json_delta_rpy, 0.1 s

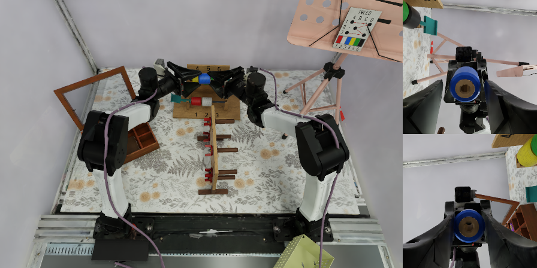R 495 8 233, 76 65 -8, -9 -1 -100, 37. L 491 63 233, 64 -77 -6, 7 -2 100, 54. Camera -125 44 896, 50 0 -87, 1 -100 1

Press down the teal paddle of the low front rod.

{"right": {"position": {"x": -2.8, "y": -10.4, "z": -10.4}, "rotation": {"roll": -4.2, "pitch": 0.2, "yaw": 1.5}, "grip": 0.25}, "left": {"position": {"x": 6.9, "y": 8.8, "z": -12.4}, "rotation": {"roll": 5.6, "pitch": -2.3, "yaw": 1.8}, "grip": 0.55}}
